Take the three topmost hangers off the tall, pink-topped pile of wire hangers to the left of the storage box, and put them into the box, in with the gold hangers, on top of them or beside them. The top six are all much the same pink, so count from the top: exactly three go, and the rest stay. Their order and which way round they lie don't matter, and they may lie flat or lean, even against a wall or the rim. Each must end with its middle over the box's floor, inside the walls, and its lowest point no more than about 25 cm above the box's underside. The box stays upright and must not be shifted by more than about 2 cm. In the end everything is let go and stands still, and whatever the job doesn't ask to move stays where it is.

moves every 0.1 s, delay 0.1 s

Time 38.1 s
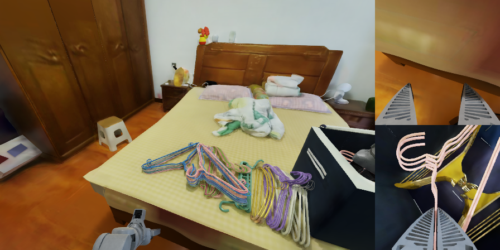C530 R672639364509597524548517414004e631532273 L451710354501588547600500500119e438609233 E500530

R499543492497503502496e495521511
R498538491497502502496e495519509
R497530492498501501497e496515505
R497519493e498509501
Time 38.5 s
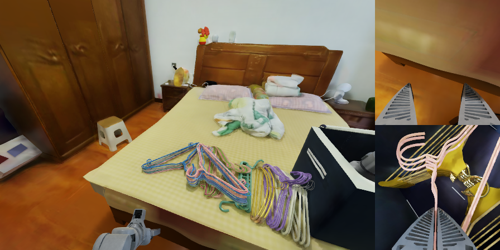C530 R671653363507597522544517412004e630538276 L451710354501588547600500500119e438609233 E500530

R500509496e499504501
R502503497
R502501498
R502501498
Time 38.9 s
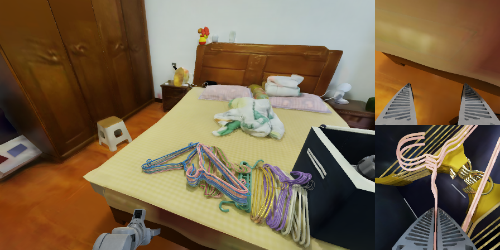C530 R671655362507597521544517412004e630540277 L451710354501588547600500500119e438609233 E500530

R502501498
R502500499
R501501499
R501501499
hold
R501500499499500500537
R500500499499501500537
R497500500500500501525
R498500501500500501505
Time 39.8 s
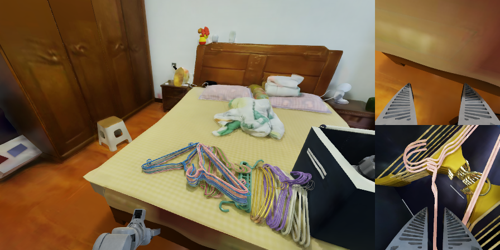C530 R671655362507598521544516412039e629540277 L451710354501588547600500500119e438609233 E500530

hold
hold
hold
hold
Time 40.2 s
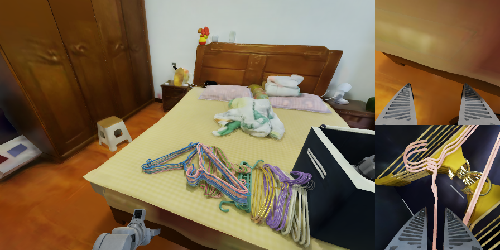C530 R671655361507598520544515411040e629540277 L451710354501588547600500500119e438609233 E500530

hold
hold
hold
R501491503502501500500e502497497
R504467510504502502500e503490495
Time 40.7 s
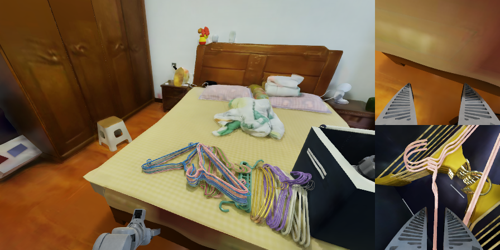C530 R670654361506598521543516411040e630539277 L451710354501588547600500500119e438609233 E500530

R510436518508503503500e504483494
R511410521512503505500e505478490
R511396516515503507500e506477486
R511394508516502507500e506478484
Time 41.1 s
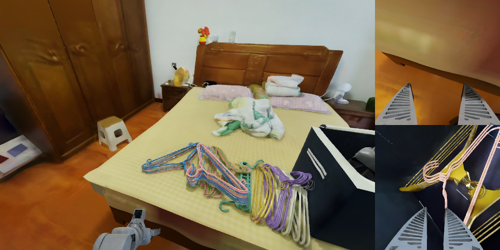C530 R674623368501594533539530413040e631533273 L451710353501588547600500500119e438609233 E500530

R508400500517500507500e505481483
R505413495516499506500e504486484
R504434493513499504500e503491487
R503461494508500503500e502496491
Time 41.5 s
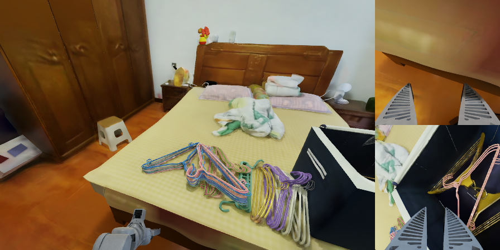C530 R676588366494586551537549421040e633526268 L451710353501588547600500500119e438609233 E500530

R502484497504500502500e501498497
R501497499
hold
hold
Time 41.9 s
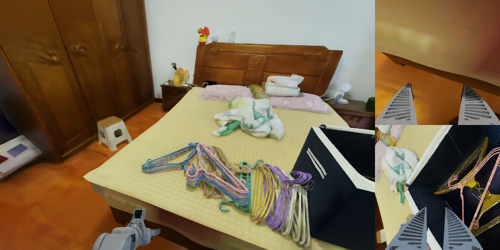C530 R676584366492584554536553423040e633525267 L451710353501588547600500500119e438609233 E500530

hold
hold
hold
hold
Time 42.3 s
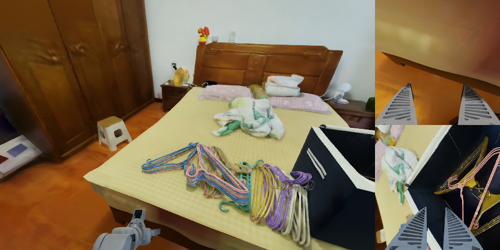C530 R676584366492584554536553423040e633525267 L451710353501588547600500500119e438609233 E500530

hold
hold
hold
hold
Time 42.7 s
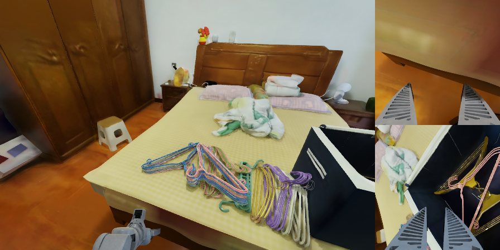C530 R676584366492584554536553423040e633525267 L451710353501588547600500500119e438609233 E500530

hold
hold
hold
hold
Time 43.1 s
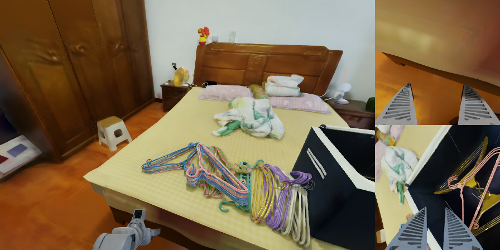C530 R676584366492584554536553423040e633525267 L451710353501588547600500500119e438609233 E500530

done
